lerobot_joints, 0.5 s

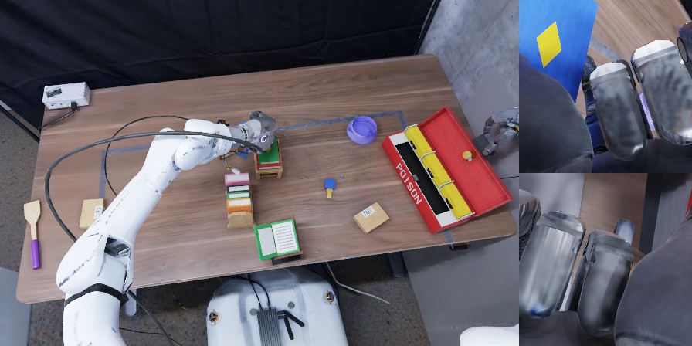R joints -34 -61 3 -62 -43 17 59, 511 -672 154, -29 -3 -96, -78 58 22, 54, tips -57 -134 241, -55 -199 241, -25 -147 137, -3 -149 134, 15 -155 126. L joints -2 32 61 -84 110 -45 13, 674 0 160, 82 7 -57, 9 -100 -1, 64, tips -79 131 229, -83 210 228, -35 153 129, -16 156 127, 5 164 120. Camera 117 77 1038, 43 -8 -90, -18 -98 0
{"right_j1.pos": -33.9, "right_j2.pos": -60.8, "right_j3.pos": 2.9, "right_j4.pos": -61.8, "right_j5.pos": -43.4, "right_j6.pos": 16.6, "right_j7.pos": 59.0, "right_grip.pos": 57, "right_thumb_x.pos": -57.1, "right_thumb_y.pos": -134.2, "right_thumb_z.pos": 240.6, "right_index_x.pos": -55.0, "right_index_y.pos": -199.4, "right_index_z.pos": 241.2, "right_middle_x.pos": -24.5, "right_middle_y.pos": -146.6, "right_middle_z.pos": 136.6, "right_ring_x.pos": -3.3, "right_ring_y.pos": -148.8, "right_ring_z.pos": 133.8, "right_little_x.pos": 14.9, "right_little_y.pos": -154.9, "right_little_z.pos": 126.1, "left_j1.pos": -1.6, "left_j2.pos": 32.2, "left_j3.pos": 60.6, "left_j4.pos": -83.6, "left_j5.pos": 110.3, "left_j6.pos": -44.6, "left_j7.pos": 13.5, "left_grip.pos": 68, "left_thumb_x.pos": -79.1, "left_thumb_y.pos": 130.6, "left_thumb_z.pos": 228.9, "left_index_x.pos": -83.1, "left_index_y.pos": 210.3, "left_index_z.pos": 227.9, "left_middle_x.pos": -34.6, "left_middle_y.pos": 152.9, "left_middle_z.pos": 128.6, "left_ring_x.pos": -15.7, "left_ring_y.pos": 155.6, "left_ring_z.pos": 126.9, "left_little_x.pos": 5.1, "left_little_y.pos": 163.9, "left_little_z.pos": 119.7}

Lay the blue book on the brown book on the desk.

{"right_j1.pos": -33.9, "right_j2.pos": -60.8, "right_j3.pos": 2.9, "right_j4.pos": -61.8, "right_j5.pos": -43.4, "right_j6.pos": 16.6, "right_j7.pos": 59.0, "right_grip.pos": 58, "right_thumb_x.pos": -56.9, "right_thumb_y.pos": -134.6, "right_thumb_z.pos": 240.5, "right_index_x.pos": -55.0, "right_index_y.pos": -199.4, "right_index_z.pos": 241.2, "right_middle_x.pos": -24.5, "right_middle_y.pos": -146.6, "right_middle_z.pos": 136.6, "right_ring_x.pos": -3.3, "right_ring_y.pos": -148.8, "right_ring_z.pos": 133.8, "right_little_x.pos": 14.9, "right_little_y.pos": -154.9, "right_little_z.pos": 126.1, "left_j1.pos": -1.9, "left_j2.pos": 32.7, "left_j3.pos": 59.5, "left_j4.pos": -76.6, "left_j5.pos": 110.8, "left_j6.pos": -42.0, "left_j7.pos": 14.2, "left_grip.pos": 22, "left_thumb_x.pos": -79.1, "left_thumb_y.pos": 130.6, "left_thumb_z.pos": 228.9, "left_index_x.pos": -82.9, "left_index_y.pos": 209.8, "left_index_z.pos": 228.0, "left_middle_x.pos": -34.6, "left_middle_y.pos": 152.9, "left_middle_z.pos": 128.6, "left_ring_x.pos": -15.7, "left_ring_y.pos": 155.6, "left_ring_z.pos": 126.9, "left_little_x.pos": 5.1, "left_little_y.pos": 163.9, "left_little_z.pos": 119.7}
